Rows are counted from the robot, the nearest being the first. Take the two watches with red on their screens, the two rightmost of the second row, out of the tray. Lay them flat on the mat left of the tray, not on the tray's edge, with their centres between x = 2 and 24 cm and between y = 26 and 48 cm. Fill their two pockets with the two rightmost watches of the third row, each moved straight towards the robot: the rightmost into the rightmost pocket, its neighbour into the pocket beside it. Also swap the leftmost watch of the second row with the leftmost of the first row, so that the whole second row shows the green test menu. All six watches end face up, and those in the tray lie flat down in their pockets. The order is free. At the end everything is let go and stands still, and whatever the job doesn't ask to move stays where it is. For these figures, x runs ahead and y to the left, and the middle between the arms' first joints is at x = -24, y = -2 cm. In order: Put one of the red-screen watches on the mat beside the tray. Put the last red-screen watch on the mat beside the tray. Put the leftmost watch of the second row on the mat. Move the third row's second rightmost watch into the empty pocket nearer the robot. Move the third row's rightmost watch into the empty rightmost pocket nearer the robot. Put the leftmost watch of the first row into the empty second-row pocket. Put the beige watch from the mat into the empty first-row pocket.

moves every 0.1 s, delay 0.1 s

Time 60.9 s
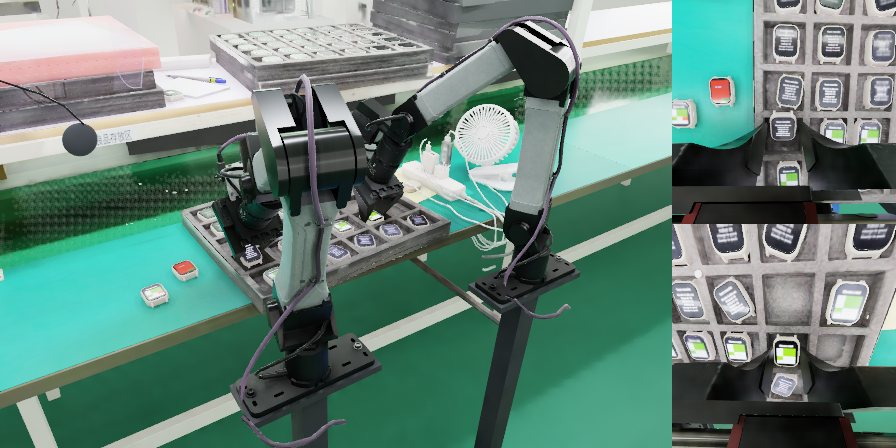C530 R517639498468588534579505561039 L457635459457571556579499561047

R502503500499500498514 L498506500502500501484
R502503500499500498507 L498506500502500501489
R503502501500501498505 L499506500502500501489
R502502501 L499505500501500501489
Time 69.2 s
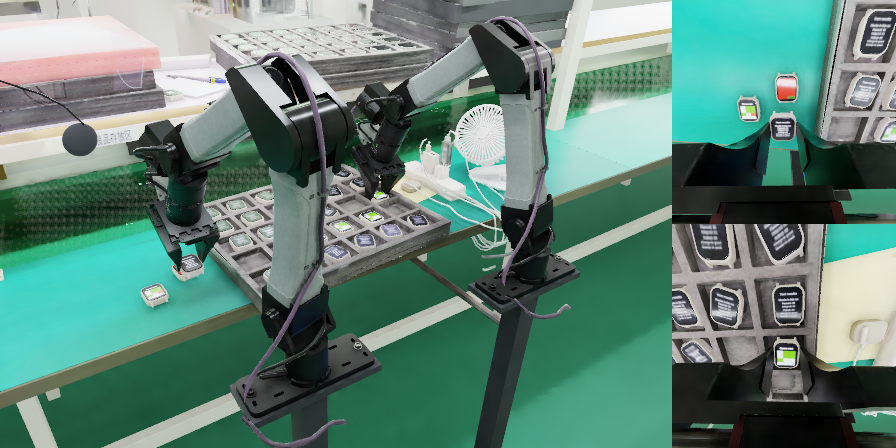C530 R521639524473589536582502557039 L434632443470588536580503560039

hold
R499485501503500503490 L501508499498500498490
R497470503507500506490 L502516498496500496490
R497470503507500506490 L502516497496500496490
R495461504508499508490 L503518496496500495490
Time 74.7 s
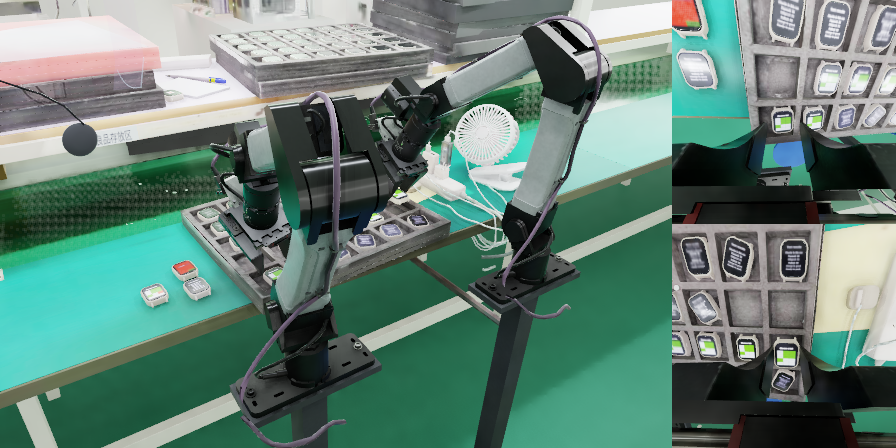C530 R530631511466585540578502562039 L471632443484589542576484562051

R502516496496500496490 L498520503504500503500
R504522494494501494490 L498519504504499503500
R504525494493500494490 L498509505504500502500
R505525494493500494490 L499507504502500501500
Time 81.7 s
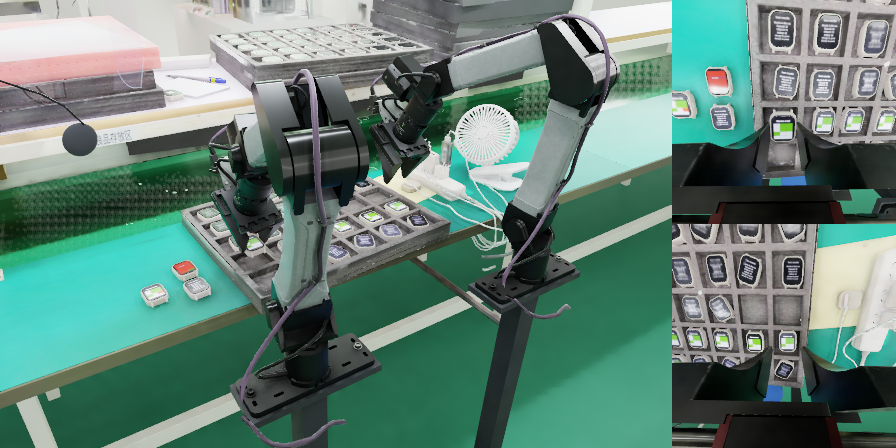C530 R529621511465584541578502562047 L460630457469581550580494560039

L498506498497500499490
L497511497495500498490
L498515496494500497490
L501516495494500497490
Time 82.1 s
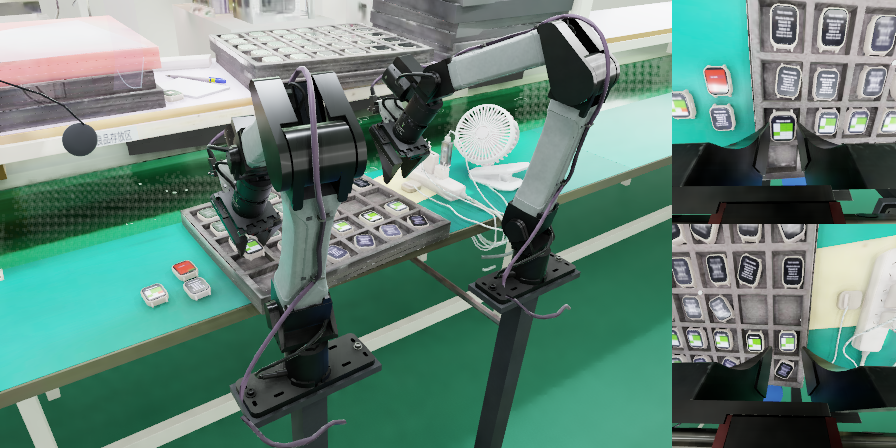C530 R529621511465584541578502562047 L459633456470583547579495561039

L503514496495500497490
L504514496495500498490
L503512496495500498490
L503510496496500498490
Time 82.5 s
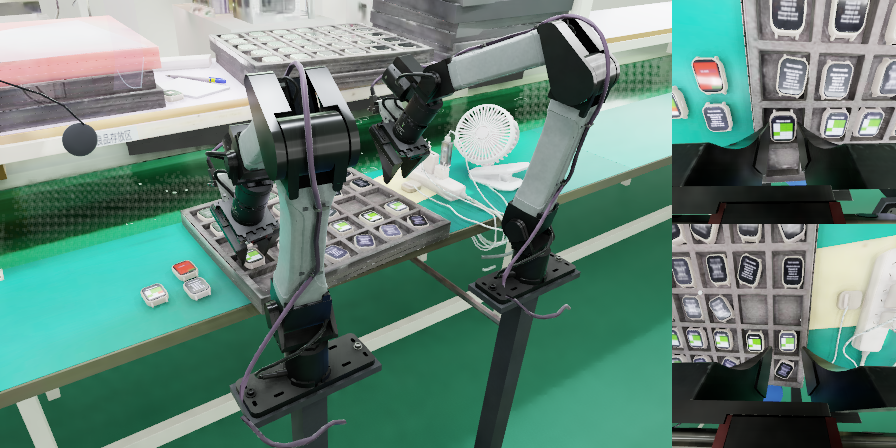C530 R529621511465584541578502562047 L459637455472586542579496561039

L502506498
L502503499
L502502499499500500514
L502502498499500500508
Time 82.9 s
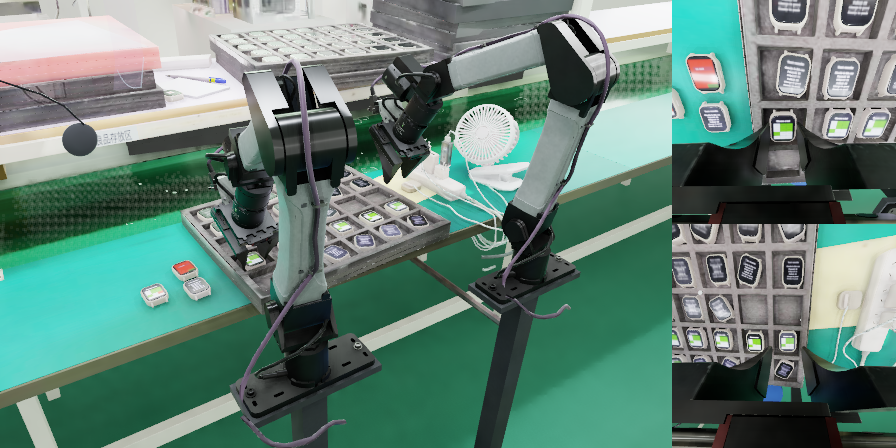C530 R529621511465584541578502562047 L459638455473587541579496561040

L502502498499500500506
L501502497
L500486501504499503500
L498471504510499505500
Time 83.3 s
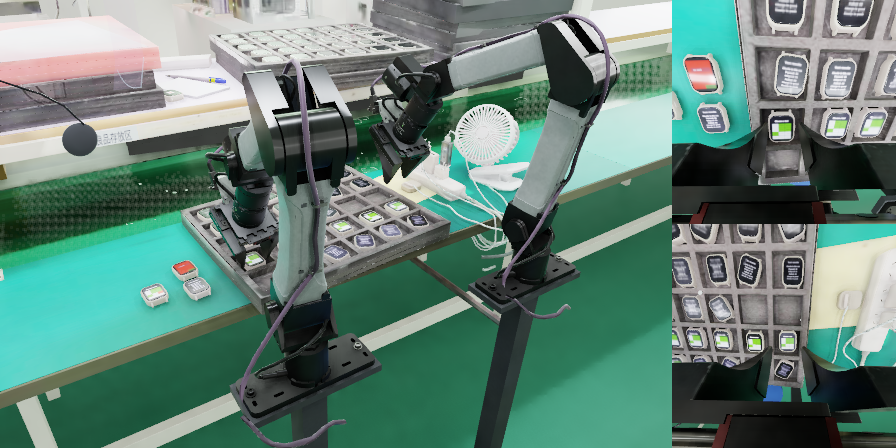C530 R529621511465584541578502562047 L460638455474587542580495560048

L493462503512499506511
L489458500512499506511
L480472489504500503508
L471483479496500500500
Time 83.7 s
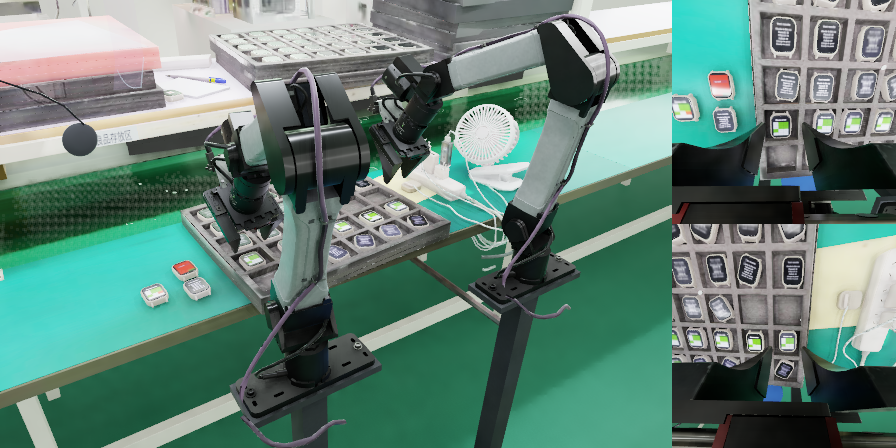C530 R529621511465584541578502562047 L457628457468580551580493560057

L469491473490502498500
L472498471487504496500
L476505470485506494500
L480509469484506492500
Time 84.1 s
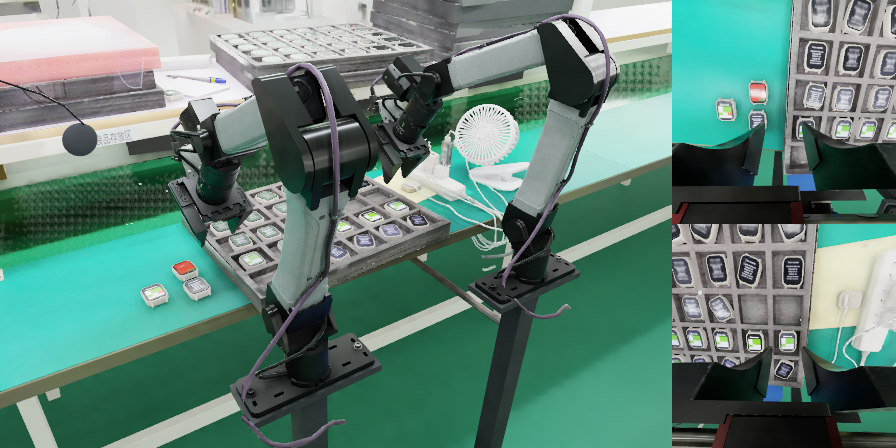C530 R529621511465584541578502562047 L443623452465581546577497564058

L491507475487506493500
L496509480490505494500
L499512482491505494500
L497514483492503494500
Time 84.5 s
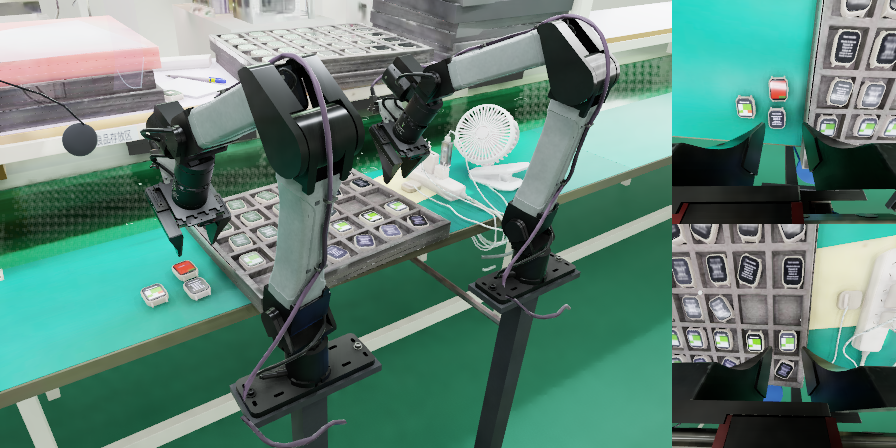C530 R529621511465584541578502562047 L436625446469587538579501562058

L500510487494502495500
L504509491496502496500
L506509494497502496500
L506512494497502496500
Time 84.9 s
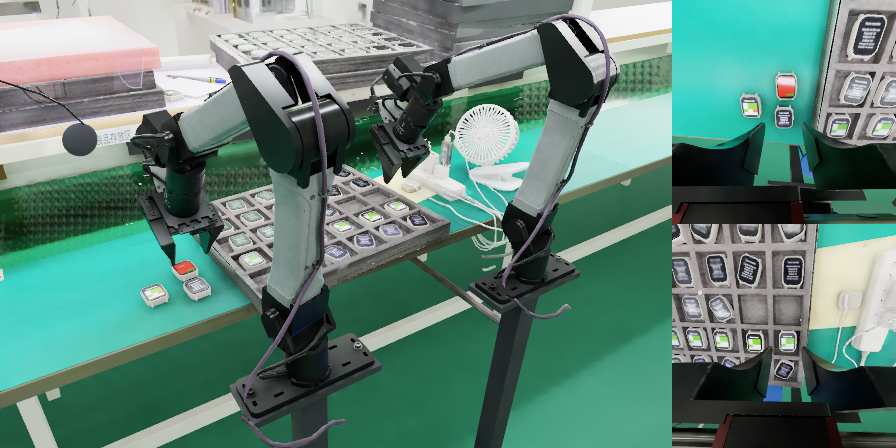C530 R529621511465584541578502562047 L434628443471589534579503561058

L506514494498501496500
L505514494498501496500
L505516494499501497500
L506517494499501497500
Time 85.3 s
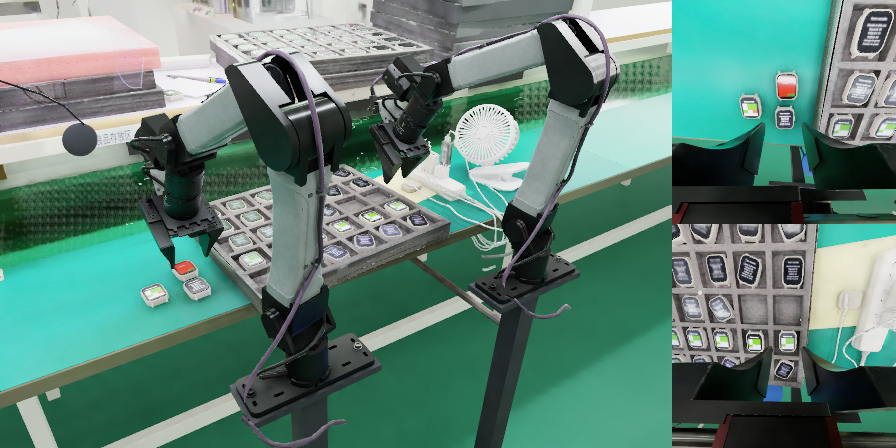C530 R529621511465584541578502562047 L434629443471590534580503560058

L507515494499500497500
L506511496499500497500
L506509496499500497500
L506509495499500497500
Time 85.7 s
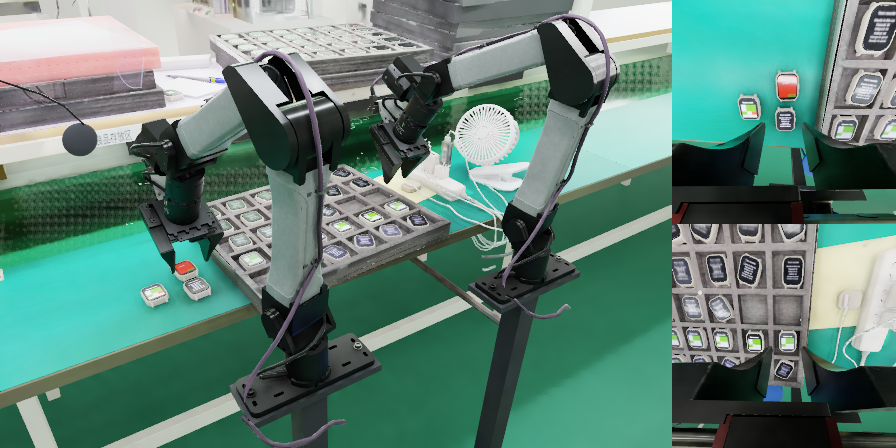C530 R529621511465584541578502562047 L434631443472590534580503560058

L507508495499500497500
L507508495499500497500
L506507495499500497500
L504504497
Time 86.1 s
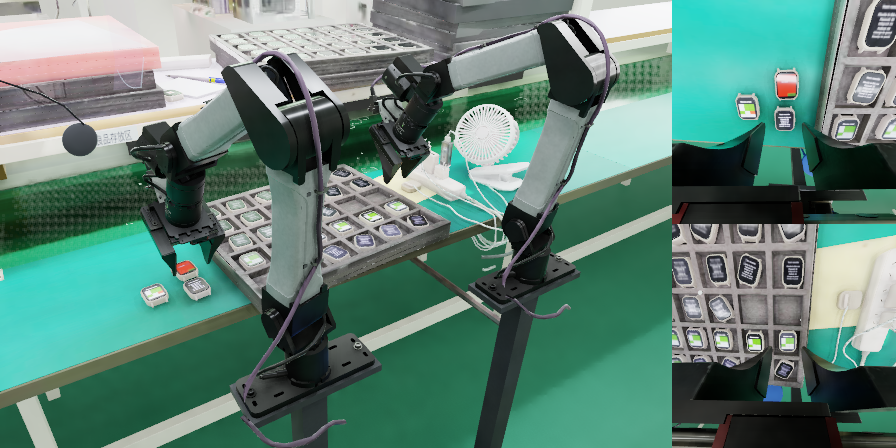C530 R529621511465584541578502562047 L435633442473590533580502560058

L502502498
L502501499
L502501499
hold
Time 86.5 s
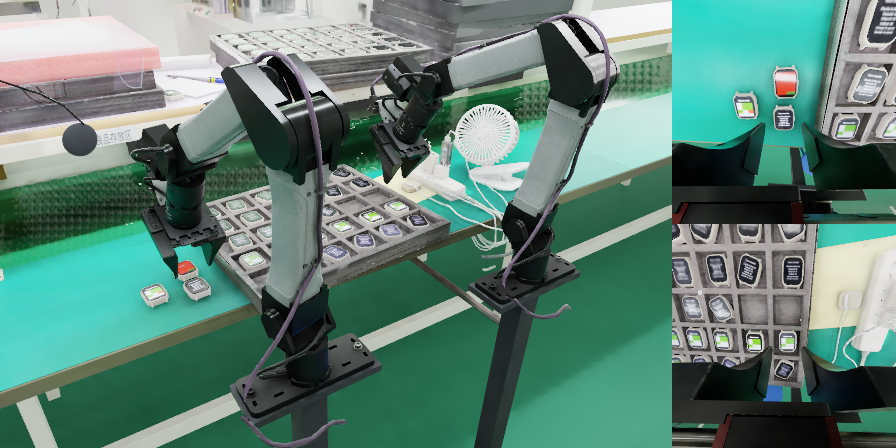C530 R529621511465584541578502562047 L435633442474591533580501560058

hold
L500508500501499501500
L499513501503498502500
L498513502503498503500
L495509505505498504500
L492505508506498505500
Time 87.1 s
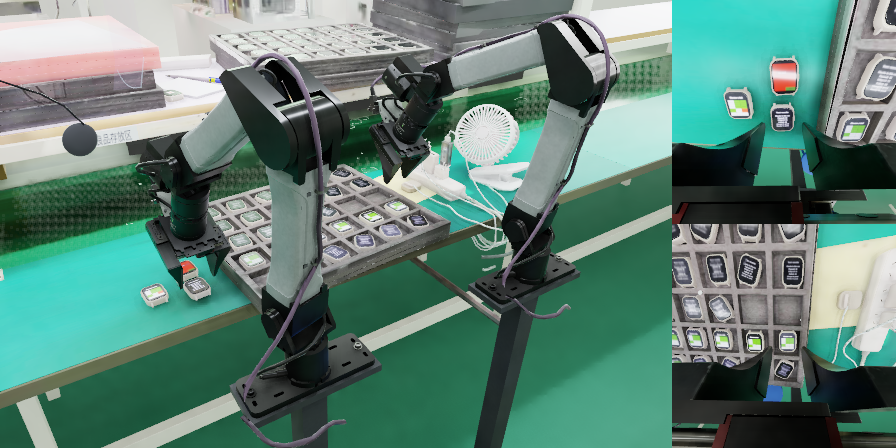C530 R529621511465584541578502562047 L437638440474591533580501560058

L493505507505498505500
L494505507505498504500
L493502507505498504500
L495502505504498503500
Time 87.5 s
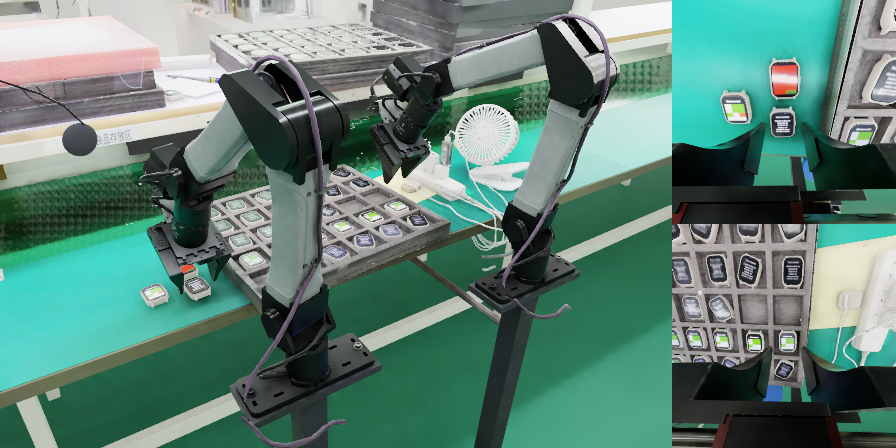C530 R529621511465584541578502562047 L437641441472589535580502560058

L496503503503498502500
L496502503503498502500
L496500503503498501500
L496498504503498501500
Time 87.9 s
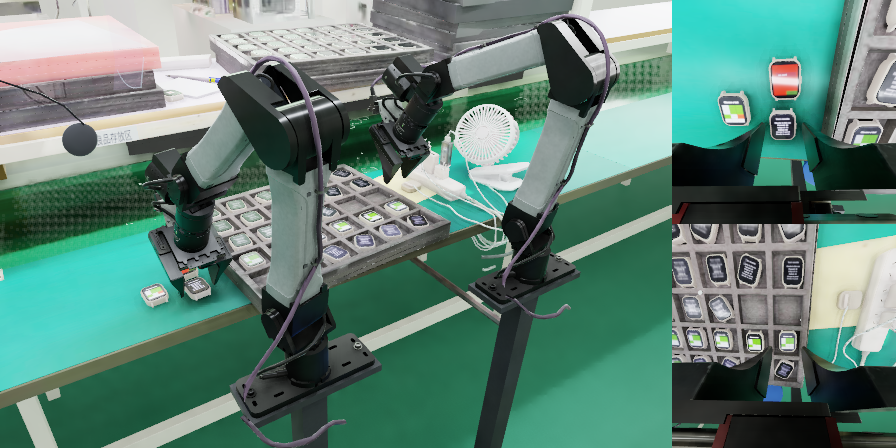C530 R529621511465584541578502562047 L437642440471589536580502560058

L496497505502498501469
L497498504502499501469
L497498504502499501480
L497497504502499501489
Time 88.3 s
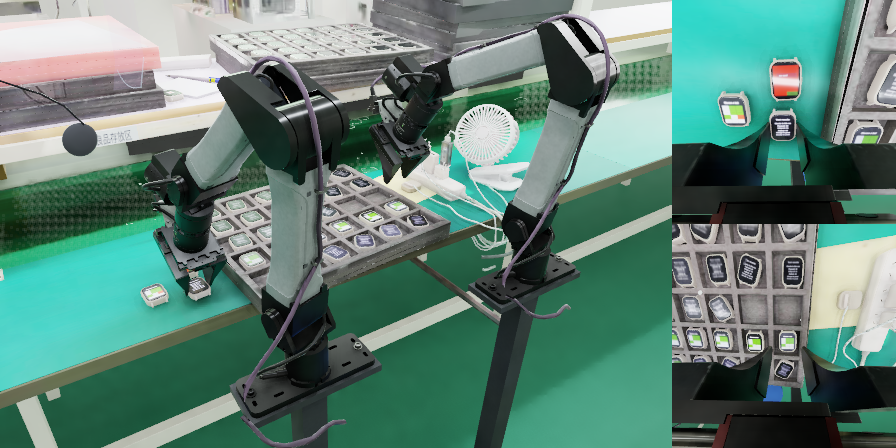C530 R529621511465584541578502562047 L436643440471588536580502560039

L497498503502499501489
L498498502501499501489
L498499502
L499499501
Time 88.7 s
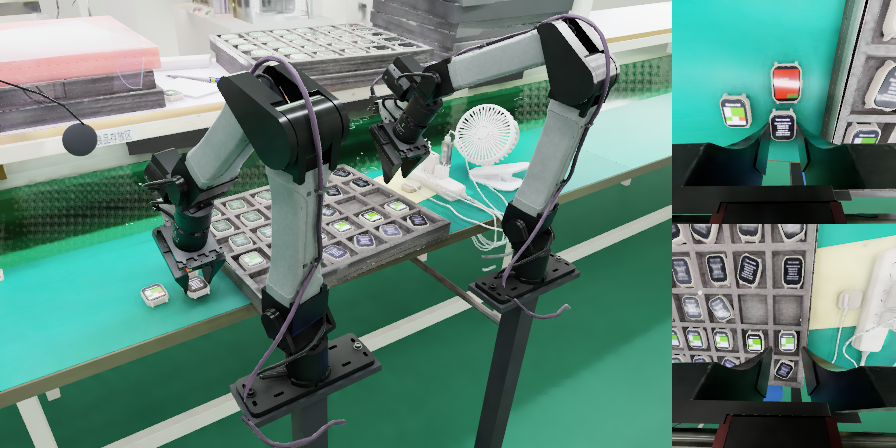C530 R529621511465584541578502562047 L436642441470588537579501561039

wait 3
L496484503504500505490
L493468506508500509490
L492457507511500512490
L492452507512500514490
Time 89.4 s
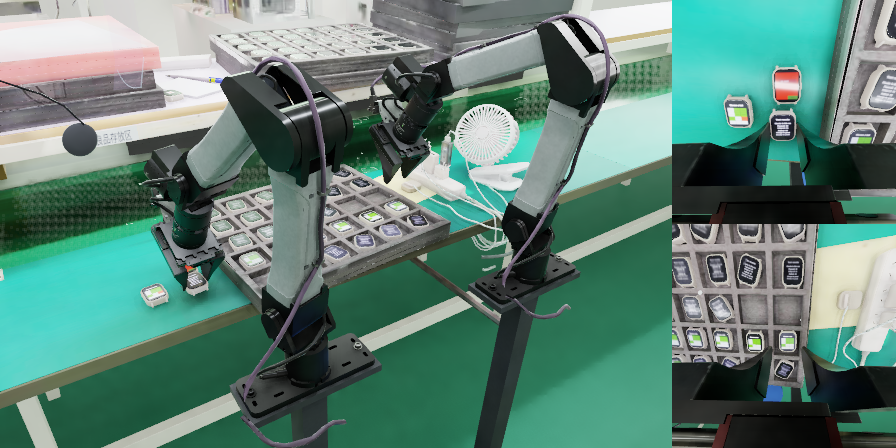C530 R529621511465584541578502562047 L435639442466585540579502562039

L497456505511500512490
L501460503510500511490
L511467502509500508490
L521474500508501505490
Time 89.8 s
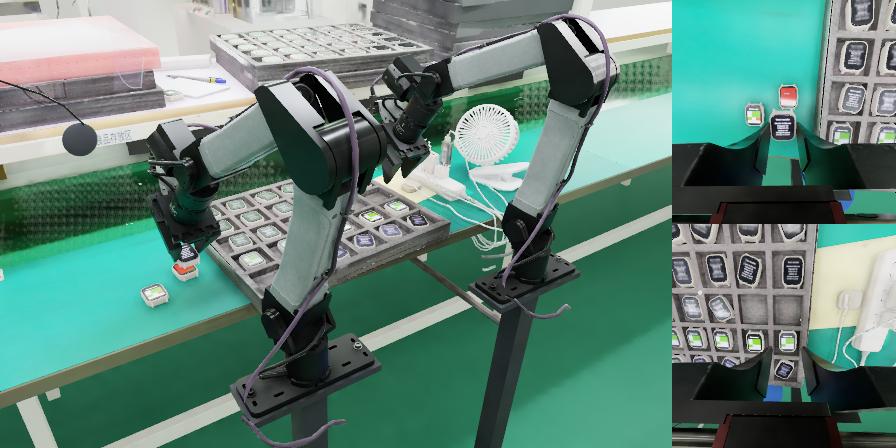C530 R529621511465584541578502562047 L433626444456574550578504562039

L536486499506502501490
L544495496504501497490
L548501494502501495490
L548503492501499494490
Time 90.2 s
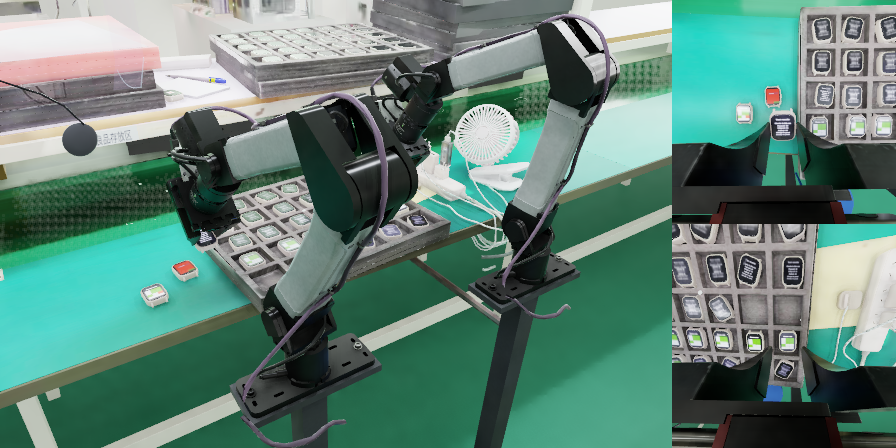C530 R529621511465584541578502562047 L443620446456568559581501559039

L547504491501498494490
L546504490500497493490
L540505489500497494490
L534506489499496494490
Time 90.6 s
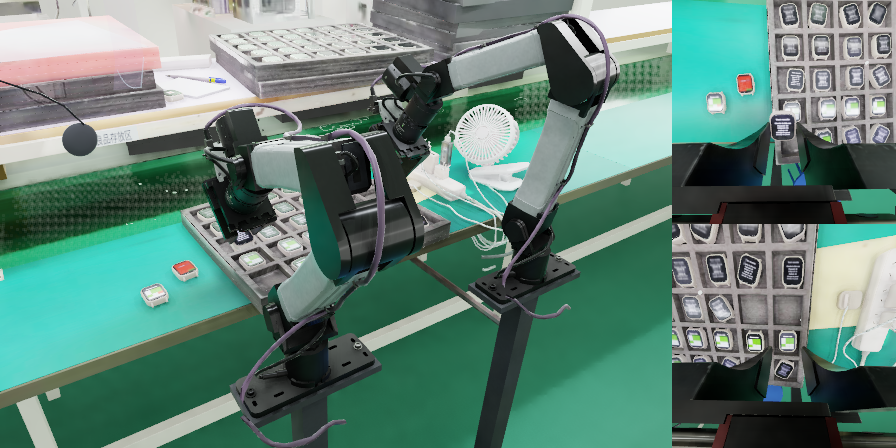C530 R529621511465584541578502562047 L459619447463568564583494555039

L520507488498495496490
L514512488494495497490
L511516488492495498490
L512518488491497498490
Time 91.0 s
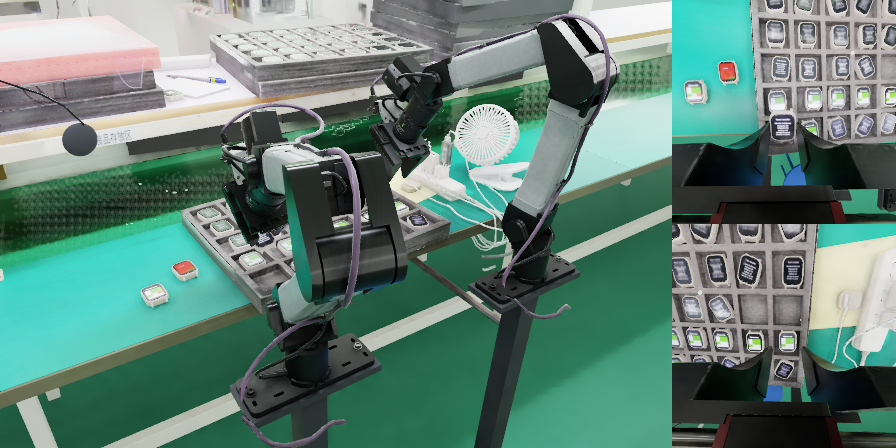C530 R529621511465584541578502562047 L467621447466569564583490555039

L507520488490496498490
L502519488490496498490
L500518488490497499490
L500516489491498500490
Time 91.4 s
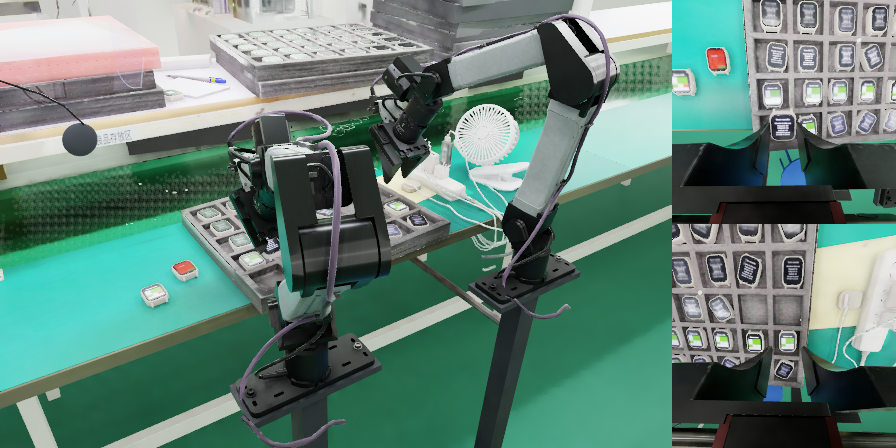C530 R529621511465584541578502562047 L470625446468574559582490557039

L500514489492498500490
L500513490492499500490
L500513490492499500490
L500510490493499501490
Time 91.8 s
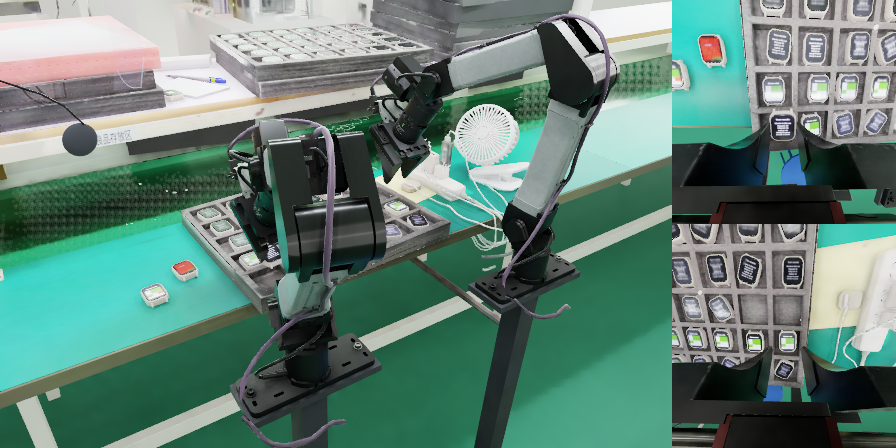C530 R529621511465585541578502562047 L470628445469578554581492558039

L500506491495499501490
L500504491496499502490
L500504491496499502490
L500504491496499502490
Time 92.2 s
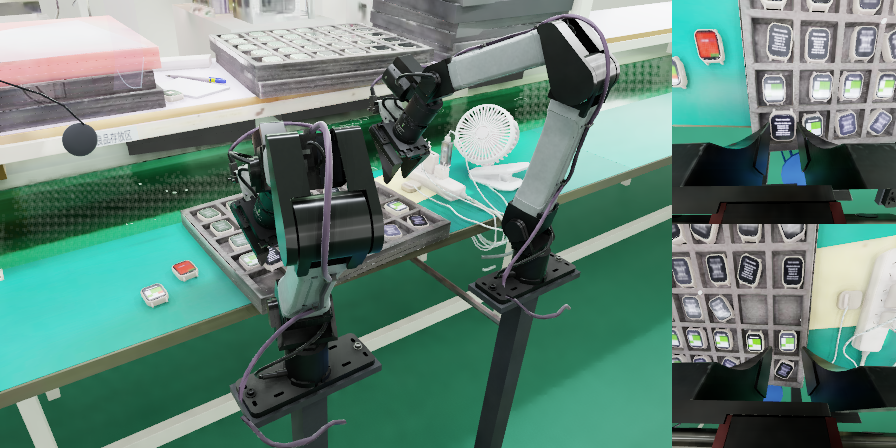C530 R529621511465585541578502562047 L470629445469579553581493558039

L499504491496499501490
L499504492497499501490
L499503494
L499502496
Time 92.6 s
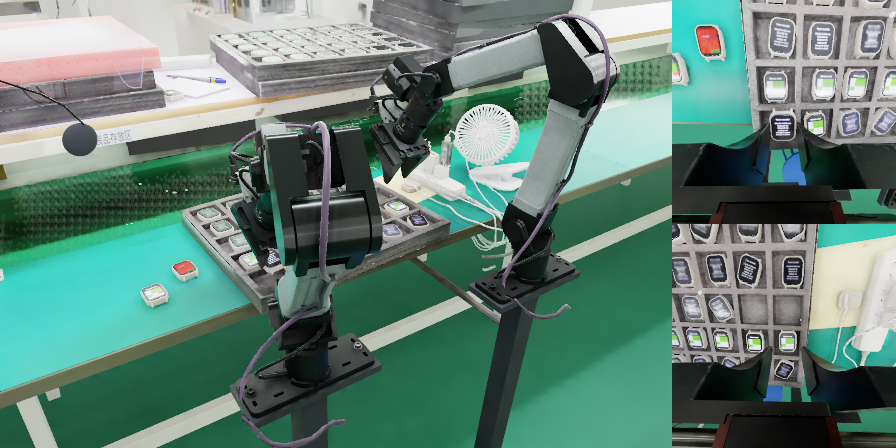C530 R529621511465585541578502562047 L470630444468581550581495559039

hold
L500498500
L500498501
hold
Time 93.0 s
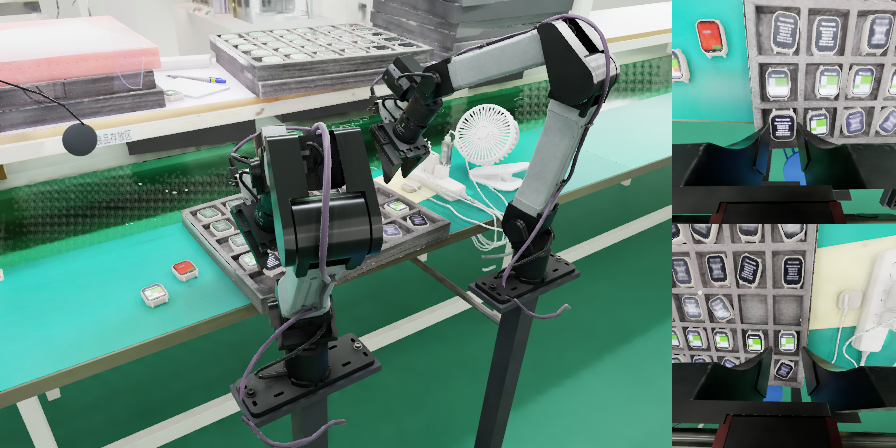C530 R529621511465585541578502562047 L470631443468581549580496559039

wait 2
L499504499497500499490
L499509497495500499490
L499514495492501498490
L500517494491501498490
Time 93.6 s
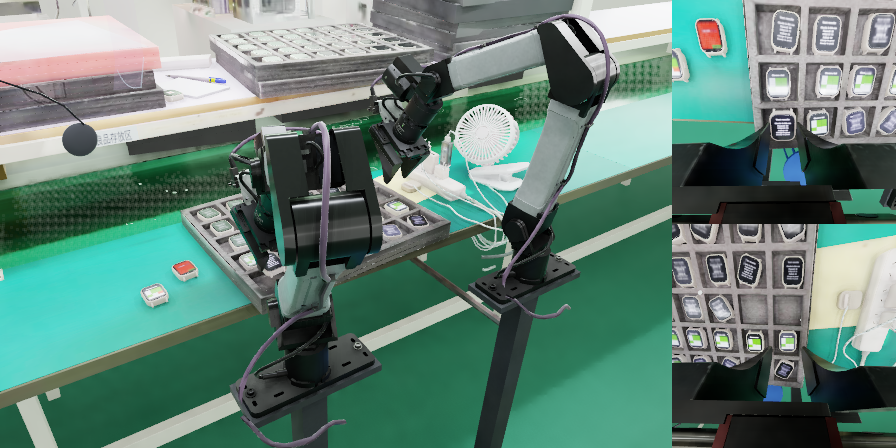C530 R529621511465585541578502562047 L470631443468582548580497559039

L501518494490501497490
L502518494490501497490
L502516494492501498490
L502512495494501498490
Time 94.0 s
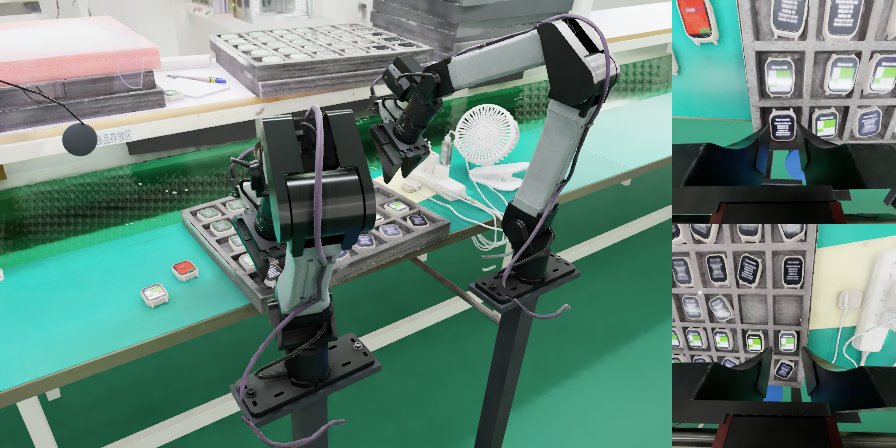C530 R529621511465585541578502562047 L470636441470586540580500559039

L500507497496500499490
L500505498497500499490
L500504499497500499514
L499503499498500499508
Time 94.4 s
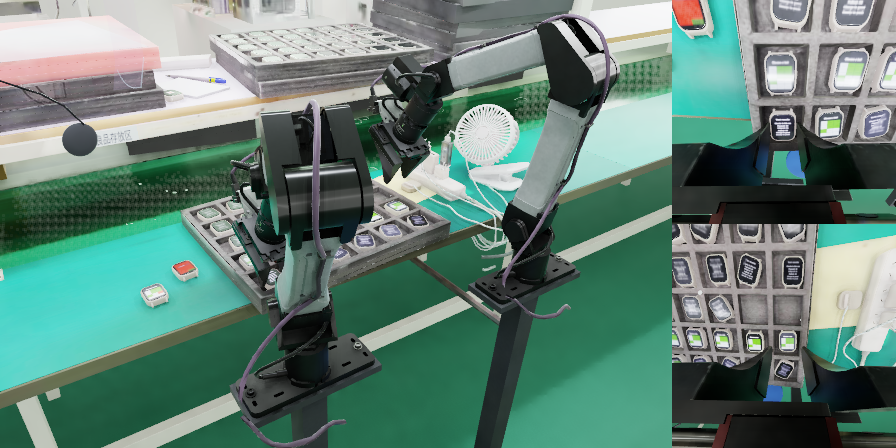C530 R529621511465585541578502562047 L471638440471588538580501559039

L499502499498500499506
hold
L499488504505501501500
L498476507510501503500
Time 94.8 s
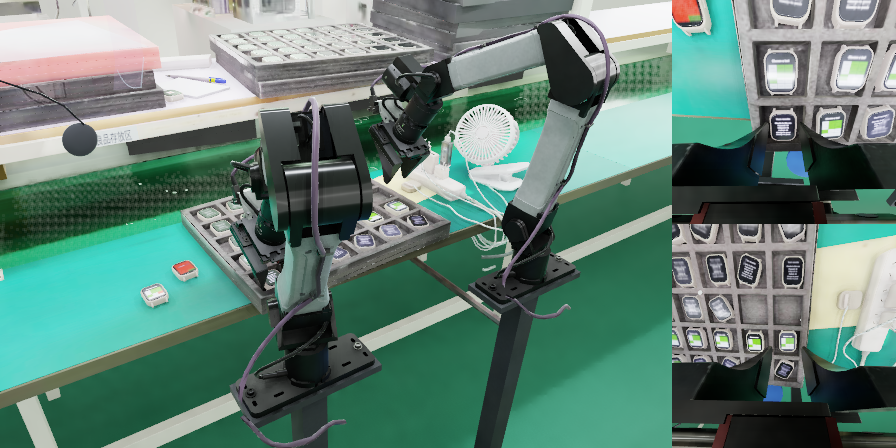C530 R529621511465585541578502562047 L471638440471588537580501559047

L498464510514501504500
L498457510515501504500
L498455509511501503500
L498455506507501502500
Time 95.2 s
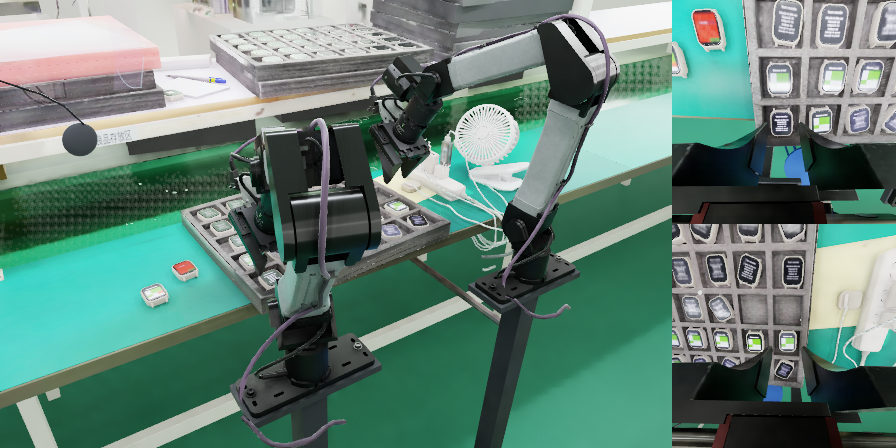C530 R529621511465585541578502562047 L470630442468582547580497559047

L499468503504501501500
L500481500
L501492498
L500493499
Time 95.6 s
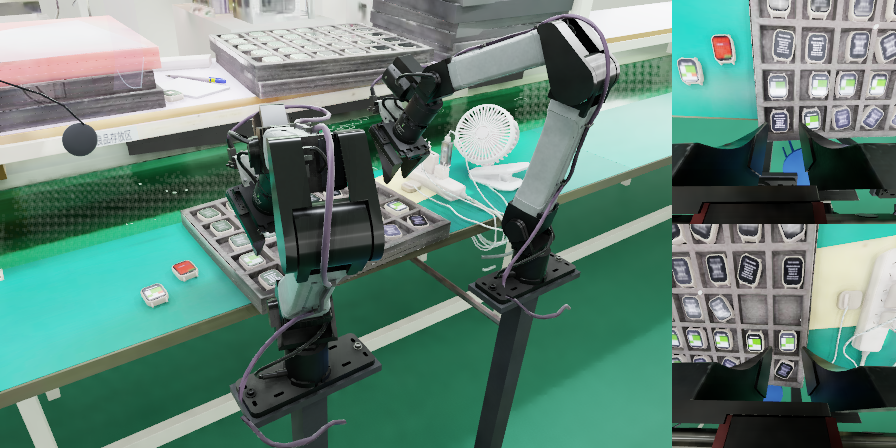C530 R529621511465585541578502562047 L470623443468580550580496559047

L500492501
L500491502
L500491503
L499492503
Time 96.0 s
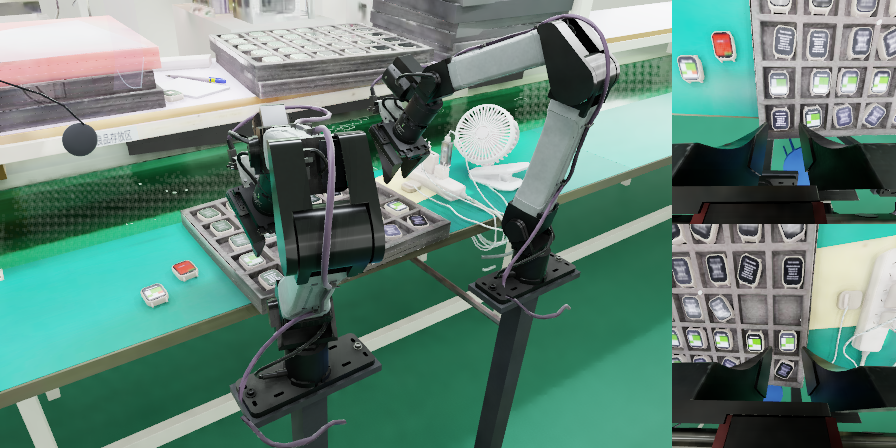C530 R529621511465585541578502562047 L470622442468581550581496559047

L500495503
L500498501
hold
hold
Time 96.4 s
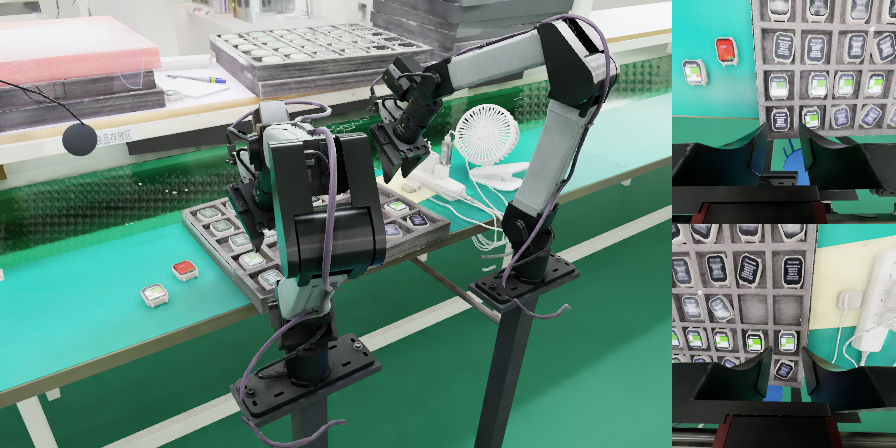C530 R529621511465585541578502562047 L470621443467580551581496559047

hold
hold
hold
hold
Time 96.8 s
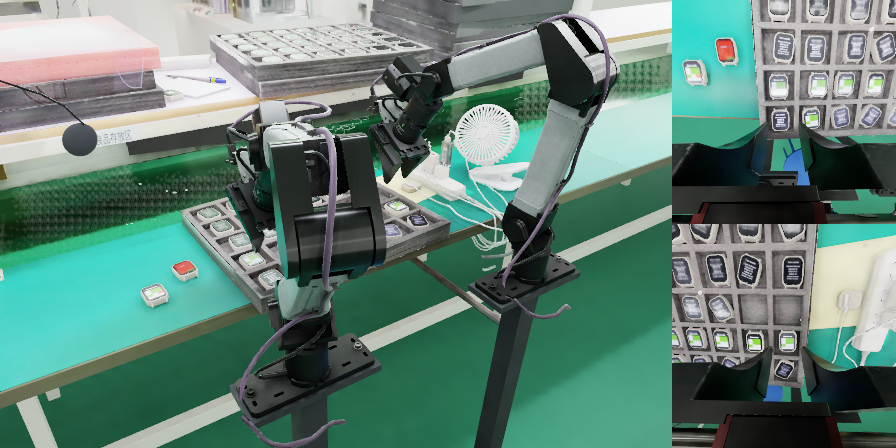C530 R529621511465585541578502562047 L470621443467580551581496559047

hold
hold
hold
hold
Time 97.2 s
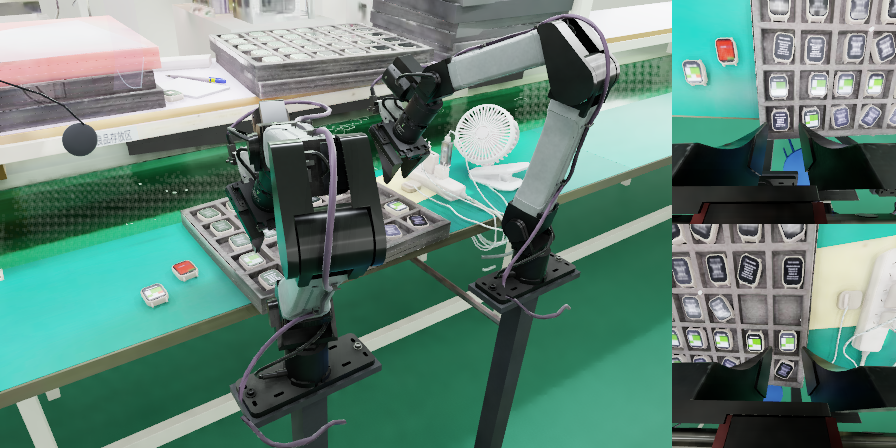C530 R529621511465585541578502562047 L470621443467580551581496559047

hold
hold
hold
hold
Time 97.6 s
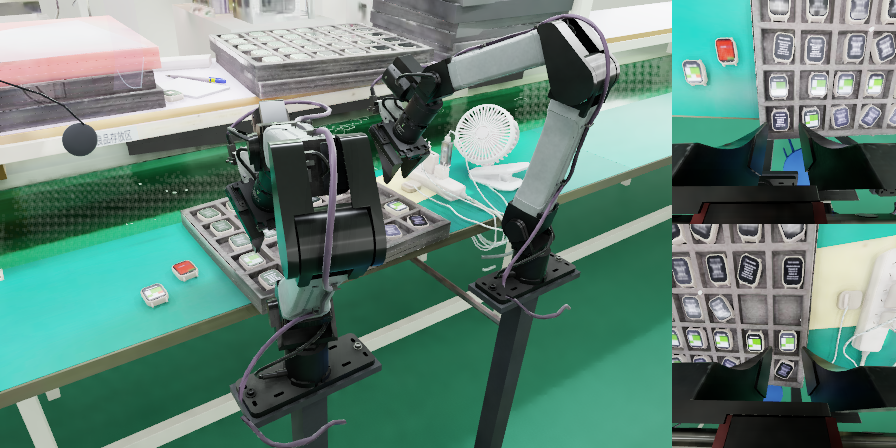C530 R529621511465585541578502562047 L470621443467580551581496559047

done
